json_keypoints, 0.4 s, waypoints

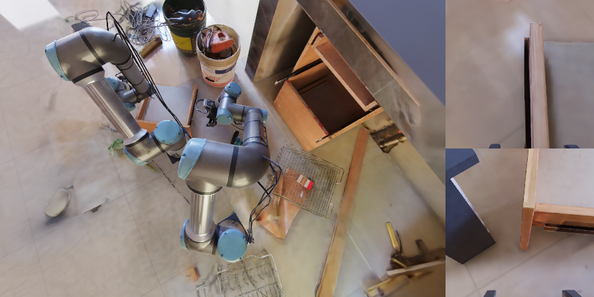R 221 320 287, -42 13 -90, 53 84 -13, 53. L -78 806 152, 23 29 -93, 79 -62 0, 50. Camera 44 -105 1309, 15 22 -96, 85 -52 1
{"right": {"points": [271.2, 305.2, 394.5, 201.4, 289.8, 291.5, 240.0, 351.0, 282.0]}, "left": {"points": [-106.2, 770.7, 263.2, -50.7, 784.2, 151.9, -106.1, 827.6, 151.8]}}

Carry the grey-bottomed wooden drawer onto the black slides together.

{"right": {"points": [271.4, 305.2, 394.6, 201.8, 289.9, 291.4, 240.1, 350.7, 282.0]}, "left": {"points": [-82.7, 776.8, 196.3, -26.9, 790.6, 85.3, -82.0, 833.7, 85.0]}}
